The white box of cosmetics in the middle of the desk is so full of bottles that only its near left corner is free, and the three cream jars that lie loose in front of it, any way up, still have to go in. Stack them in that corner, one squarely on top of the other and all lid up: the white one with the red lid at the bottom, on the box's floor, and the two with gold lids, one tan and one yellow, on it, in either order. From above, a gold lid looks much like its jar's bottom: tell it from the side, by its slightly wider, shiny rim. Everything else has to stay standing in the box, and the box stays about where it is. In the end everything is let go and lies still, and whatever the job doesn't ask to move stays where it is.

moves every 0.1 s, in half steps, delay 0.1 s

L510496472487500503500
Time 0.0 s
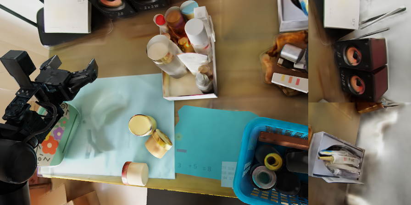C568 R540631293481556581597500523107e525599170 L403634298516557581598499481107e385601173

L519490443475500505500
L520482464485502503500
L521482466487502503500e490500512
L524486444475500505500e499502520
L521482450479500506500
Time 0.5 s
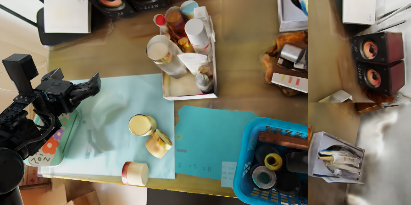C568 R540631293481556581597500523107e525599170 L408633283513575565598499482107e384601176

L525478458481500505500
L532484443473500504500
L516482450475500508500e425486558
L516482435468500510500e441486560
L523478417460500511500e412474564
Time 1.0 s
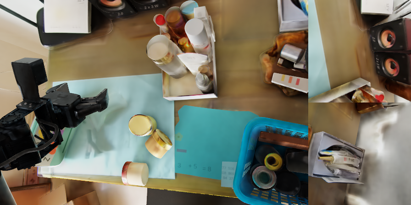C568 R540631293481556581597500523107e525599170 L416631274512583554598499481107e375597185

L521478419461500509500e363448573
L522482406453500513494e307402605
L519494393446500517494e303366635
L504510402451500521495e355370626
L501510415458500522494e411378621
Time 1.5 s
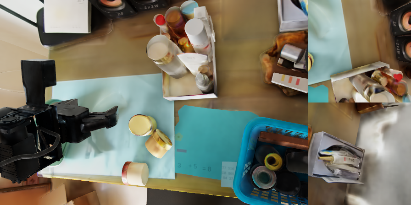C568 R540631293481556581597500523107e525599170 L425627256508596526598497483101e354583203

L515500439472504515495
L525490458481504510500
L516494477491502505500e500458552
L513494485493504505495
L515496479489502504495
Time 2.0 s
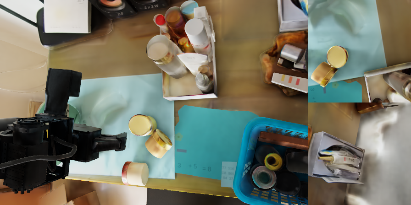C568 R540631293481556581597500523107e525599170 L429626246502599511598500482096e347568220

L518496481490500502500
L512496486493500502500
L510496488493502502500
L509498489493502502500e508480525
L509498489e507478526
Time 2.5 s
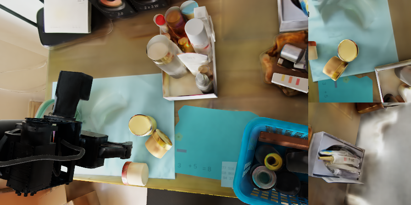C568 R540631293481556581597500523107e525599170 L432625242501600503598500481093e349565225

L508498491496500502500
L510498488494500500500
L507500495
Le503478518
Le501478517
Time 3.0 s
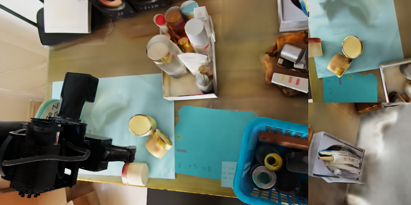C568 R540631293481556581597500523107e525599170 L434625240501600499598499482093e350563228

L497498503
hold
hold
hold
hold
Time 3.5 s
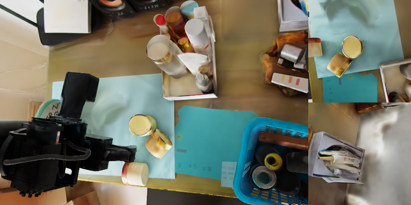C568 R540631293481556581597500523107e525599170 L434625240500600500598500482093e349560229

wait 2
L492510494507514498500
L486522488514530496500
L481528482515534497500
L481528482517534496500e481478495
L483528480516536493500e476476491
L479526482516536493500
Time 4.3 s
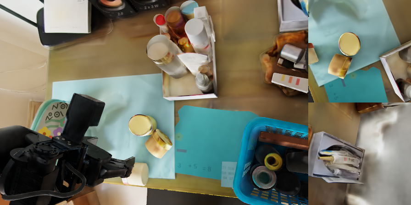C568 R540631293481556581597500523107e525599170 L431631237508599515588500453093e345558227

L480528480515534492500
L481530479512534492500
L480530478511534491494
L481528479512534489494
L480528478510534488493
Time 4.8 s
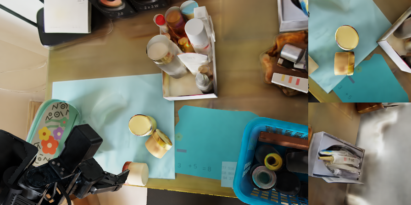C568 R540631293481556581597500523107e525599170 L427639233526594524566500425088e337554219

L479530475509534486500
L477530475507534488500
L478530474507534488500
L478530476507534485500
L479530472504534485500
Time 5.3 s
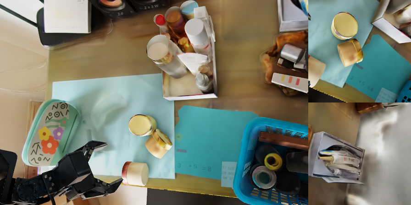C568 R540631293481556581597500523107e525599170 L424644229545587521541501409085e331551210

L475534474503532487500
L475534477503532484500
L479524485501518493500
L479522488500514494500
L489518488501522490500
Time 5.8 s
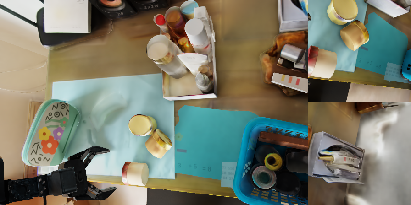C568 R540631293481556581597500523107e525599170 L421649225560580511517500402085e327548204

L479526488501520493500
L487516494501510496500
L488514493500508497500
L491512492500512494500
L488516493500512494500
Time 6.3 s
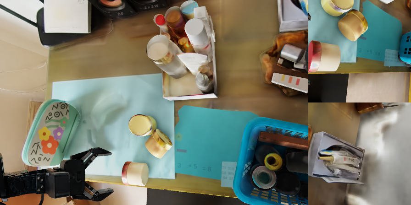C568 R540631293481556581597500523107e525599170 L418653223565576503504500400085e327548203

L488516493500514494500
L489516491500514494500
L493512496500508497500e501510493
L495508496e499508492
L498504499
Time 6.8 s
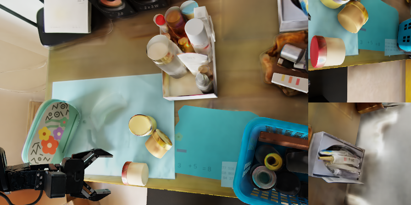C568 R540631293481556581597500523107e525599170 L417655222569572497495500400085e327550203

L496504499
L496502502
L496502502
L497502500
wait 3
L514518499
L525532498
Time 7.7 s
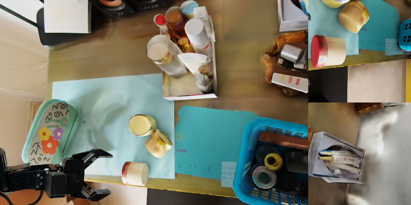C568 R540631293481556581597500523107e525599170 L417657222568573497496501400085e328551203

L531534495499502502500
L524528494
L517516496
L514512496
L514512499
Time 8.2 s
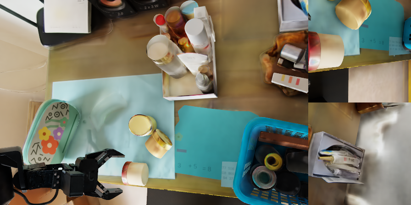C568 R540631293481556581597500523107e525599170 L422663221567574497495500400085e332557207

L515512497
L513512497
L511512499
L513510500
L513508500
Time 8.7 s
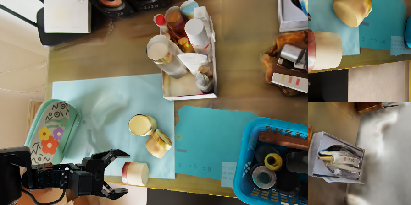C568 R540631293481556581597500523107e525599170 L425666221567574496495500400085e334559209

L508504499500500500460
L503502500500500500460
L503498500501500498460
L504498498501500498460
L504498498498500499460
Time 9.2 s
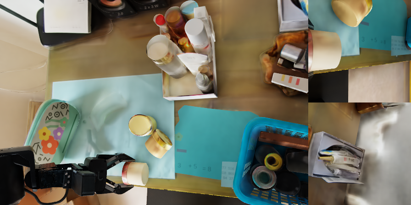C568 R540631293481556581597500523107e525599170 L425667221567574497495501400062e334560209

L503498500498500499460
hold
hold
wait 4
L500478500500504503490
L499456502500508506490
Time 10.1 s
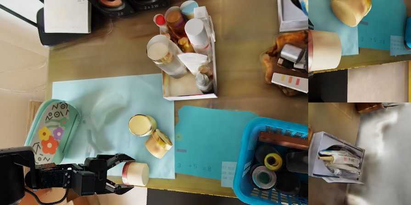C568 R540631293481556581597500523107e525599170 L425665221567574495494499400062e334559210

L498456506502520510490
L492472509504532517490
L494480513507532519490
L498480512509530521490
L498484506509530523490
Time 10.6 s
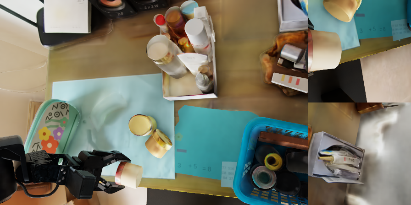C568 R540631293481556581597500523107e525599170 L423659222552584484470500405062e334555214

L499484507509530523490
L499486507511528525490
L498488509513526524490
L497490503516526524490e530510533
L497492503518524525490e536512535
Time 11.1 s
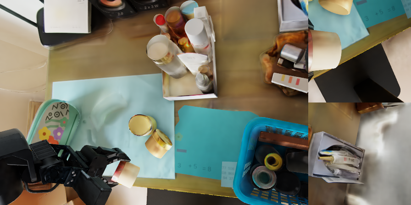C568 R540631293481556581597500523107e525599170 L421656225525596485447501415062e341555224

L500494497516522524490
L498494499516524524490
L497494500519524524490
L496494502522524524490
L496496499522524524490
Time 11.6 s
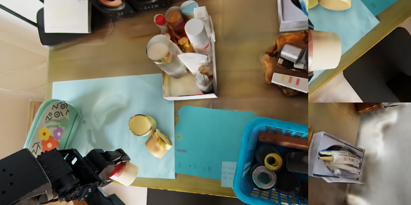C568 R540631293481556581597500523107e525599170 L420655226501600500431501427062e355557235

L496498499522522524490
L494498500523522522490
L494498500523524522490
L493498502526524522490
L495500503527524520490
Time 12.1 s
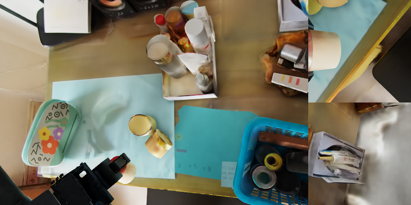C568 R540631293481556581597500523107e525599170 L420653229485596524418502442062e375561244

L483508496529524522490
L481508497533526523490e530562468
L481508497536530522490e526554469
L481508497539534522490e371590368
L482510500539532519490e343584345
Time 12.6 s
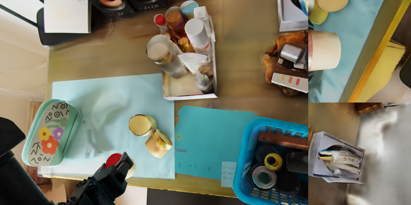C568 R540631293481556581597500523107e525599170 L422654229484585551406503465062e375573234

L461508509542522522490e378560369
L455518507531516519490e439532414
L479524498519514508490
L493514499510510503490
L495514496e483508470
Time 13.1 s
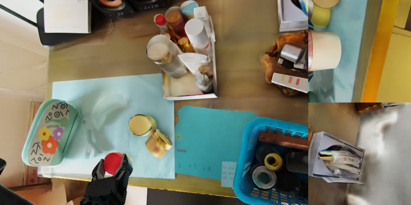C568 R540631293481556581597500523107e525599170 L416657231484570570402500479062e360582217

L501514498e481510463
L495516496
L497516497
L497516497
L500510500e489508473
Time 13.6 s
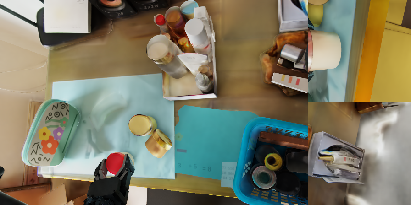C568 R540631293481556581597500523107e525599170 L416660231485570570402499479062e358583212

L501504498500498500516e488506474
L494504495498496499516
L495504493498500499513
L496502499
L497502497
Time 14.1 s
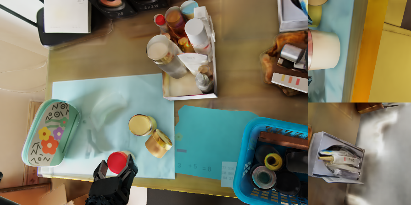C568 R540631293481556581597500523107e525599170 L416661231485570570402500479075e357584209

hold
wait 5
L504478480
L508458460
L508462465484498497500
L504474483473496495500e461478488
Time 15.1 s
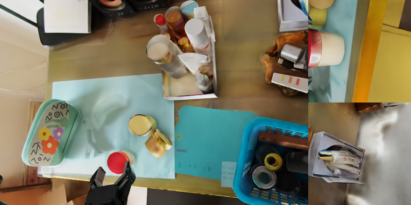C568 R540631293481556581597500523107e525599170 L417656225484574566402499478075e354582209

L505474504471496491500e454468493
L500478506465492489500
L503476513465494489500
L503474518468496489500
L502474520469496490505
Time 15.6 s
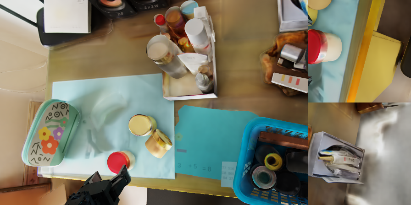C568 R540631293481556581597500523107e525599170 L417652224489592537403499474075e346574211

L502474520471494488505
L503474521469494487500
L502474520468494489500
L503480521487498494500
L503488518
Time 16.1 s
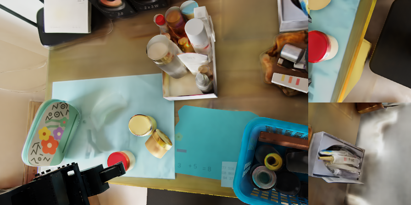C568 R540631293481556581597500523107e525599170 L417647227496599512405500470080e340564215

L503496503
hold
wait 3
L502522504
L502540507
L498544506
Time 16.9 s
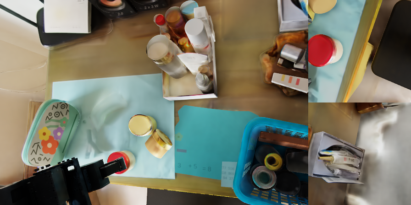C568 R540631293481556581597500523107e525599170 L417652228497599513404500471080e341564216

L497536503
L497522500
L498518499
L500520500
L498520499
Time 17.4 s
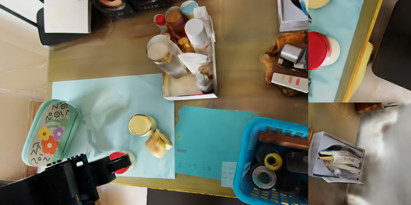C568 R540631293481556581597500523107e525599170 L417656229496599513404500470080e342566216

L498518499
L498518499
L498518499
L498516499
L498510499498500499460
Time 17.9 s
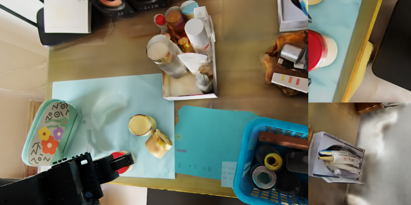C568 R540631293481556581597500523107e525599170 L417660229496599512404500470080e343567216

L500504497498500499460
L497502500500498500460
L497502500500498500460
L497502500500500500460
L497502500500500500460
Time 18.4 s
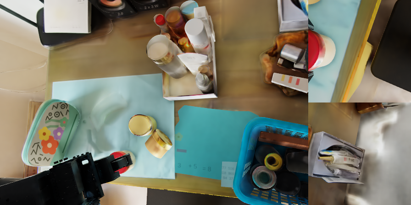C568 R540631293481556581597500523107e525599170 L417660229497599512404501470062e343567217

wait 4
L503476503
L508448506
L535426530501496498490
L555420546
L573422559503496497490
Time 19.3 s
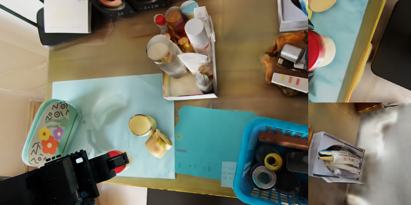C568 R540631293481556581597500523107e525599170 L422649233495599510405499468062e345566220

L575430560503494497490
L570446559503494497490
L561462554503494497490
L555470549
L557476548503496500490
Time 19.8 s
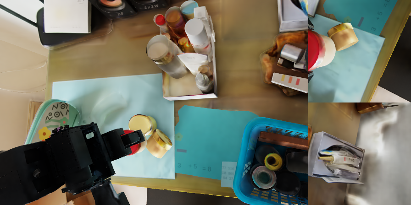C568 R540631293481556581597500523107e525599170 L437637245496599510407500464062e357567231

L558482549503494500490
L559484547501494498490
L557494548501494498490e559490539
L557502548e558488536
L549506544502496501490
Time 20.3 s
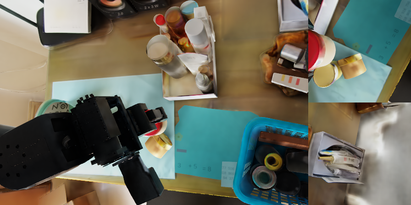C568 R540631293481556581597500523107e525599170 L451636257496599511409500459062e370568238

L535504530
L528506523
L524510521501498498490
L524510518
L521508512e522492511
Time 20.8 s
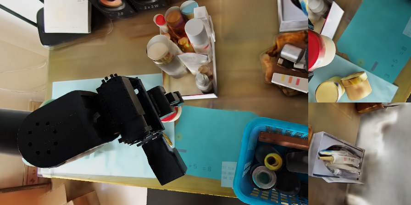C568 R540631293481556581597500523107e525599170 L458639263495599511410500457062e378567241

L516506509e517490511
L511504512
L512504510500498500490
L514504509
L515504507
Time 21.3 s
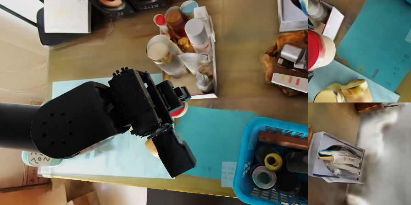C568 R540631293481556581597500523107e525599170 L460641265495599510410500456062e382567243

L512502505
L507500501
L506498500
L504498498
L504498498
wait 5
L499500520
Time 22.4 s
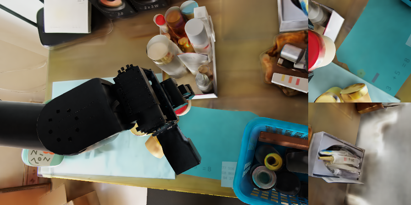C568 R540631293481556581597500523107e525599170 L462641266495599510410500456062e384566243

L499498538
L495496559
L495496561
L495502553
L495508543
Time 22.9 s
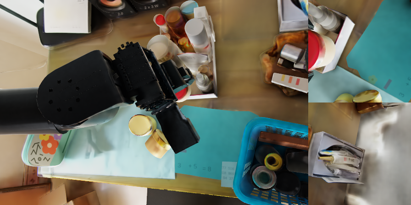C568 R540631293481556581597500523107e525599170 L462641276495599510410500456062e386565244

L498518524
L498524512
L497534500
L496544499
L494544500
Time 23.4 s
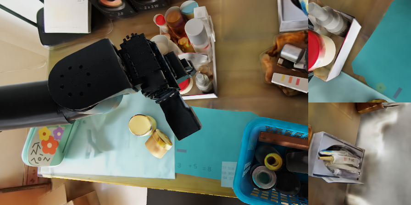C568 R540631293481556581597500523107e525599170 L462648279496599510410501456062e388566244

L496540499
L496532499
L496526499
L496518502
L496514502
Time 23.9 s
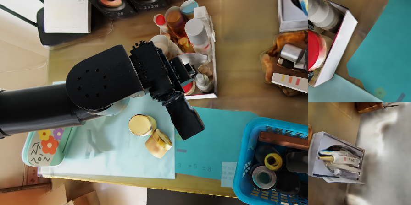C568 R540631293481556581597500523107e525599170 L462655279495599510410500456062e391569243

L497514500
L496516499
L496518499
L496518502
L496510502500500500514
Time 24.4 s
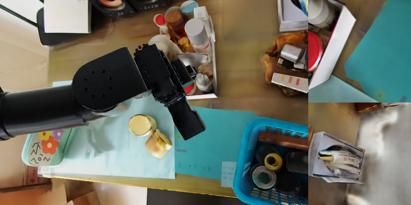C568 R540631293481556581597500523107e525599170 L462658279496599510410500456062e392570242

L496504502500500500505e498508493
L496502502e498508493
L496504499
L493504502
L493502502
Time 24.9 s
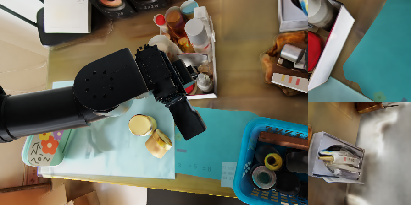C568 R540631293481556581597500523107e525599170 L462659279496599510410501456067e392571241

L494502500
hold
hold
hold
L500474497
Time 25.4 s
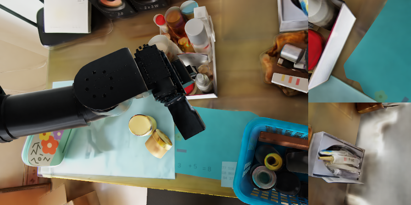C568 R540631293481556581597500523107e525599170 L461659279496599510410501456067e391570241

L500448497
L504434467
L507438436
L485466430504502501500
L461492441509502505500
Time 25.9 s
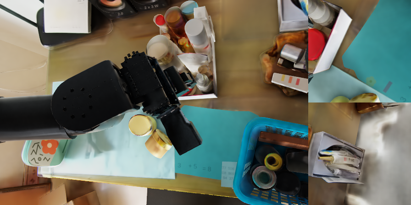C568 R540631293481556581597500523107e525599170 L460646270495599512410501456067e384569241

L444506445510500506500
L468504463
L466506466506500502512
L454504464512498505512
L446510452508500506508
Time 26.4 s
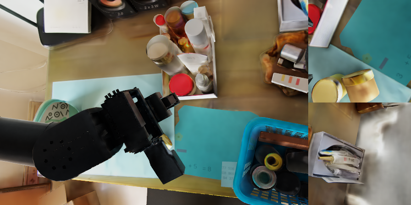C568 R540631293481556581597500523107e525599170 L448647261490597522411501455076e375571238

L463508463505500504500
L469506471506500502500
L474504475506500502500
L474504475505500504500
L481502482
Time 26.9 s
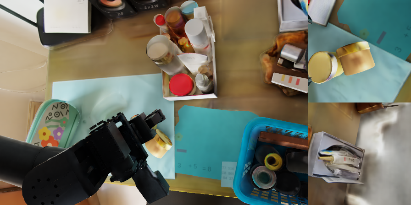C568 R540631293481556581597500523107e525599170 L440648254486595528411500455077e369571234

L484504484502500501500e496494505
L486502488503498503500e499492507
L489500491
L493500489
L491500492503500500500
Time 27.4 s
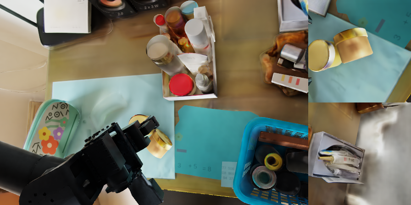C568 R540631293481556581597500523107e525599170 L436649251485594529411500454077e367571234

L491500492
L495500493
Le505494507
Le505494507
L504498501
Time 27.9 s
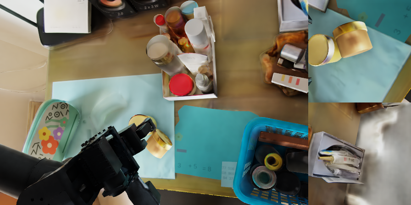C568 R540631293481556581597500523107e525599170 L434649250484594530411500454077e366571234

L506498500
L506498500
hold
hold
hold
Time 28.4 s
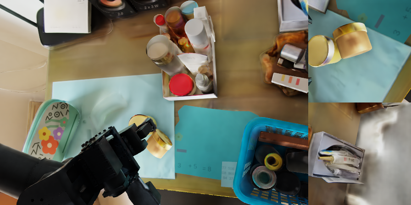C568 R540631293481556581597500523107e525599170 L435649250485594530411500454077e367571234

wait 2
L495520506
L493538512
L488542511
L491534508
L495520503
L495516503
